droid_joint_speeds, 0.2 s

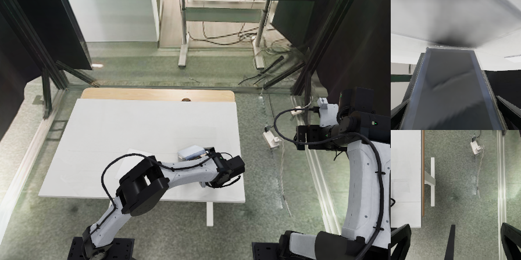R joints -12 77 97 -84 -6 -11, 274 -349 305, 45 1 -90, 1 -100 -1, 98. L joints -61 130 99 -61 -58 85, 329 5 86, 73 42 -53, -52 85 -3, 86. Camera -109 -2 903, 57 1 -82, 3 -100 1

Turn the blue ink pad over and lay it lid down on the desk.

[0.00, 0.00, 0.00, 0.00, 0.00, 0.00, 0.00, 0.02, -0.07, -0.07, 0.12, 0.63, 0.13, 0.15]
